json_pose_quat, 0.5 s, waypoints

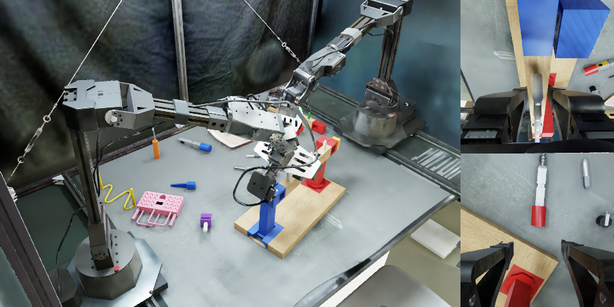R 36 -76 113, 14 13 -98, 65 -76 -1, 48. L -115 24 162, 10 -49 -87, 98 19 1, 20. Camera -573 586 755, 63 -49 -60, -62 -79 0
{"right": {"position": [0.036, -0.076, 0.113], "rotation": [0.036, -0.934, -0.344, -0.091], "gripper": 0.048}, "left": {"position": [-0.115, 0.024, 0.162], "rotation": [0.202, 0.614, 0.745, -0.163], "gripper": 0.020}}

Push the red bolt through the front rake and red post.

{"right": {"position": [0.053, -0.066, 0.014], "rotation": [0.028, -0.947, -0.305, -0.092]}, "left": {"rotation": [0.202, 0.615, 0.745, -0.163], "gripper": 0.000}}
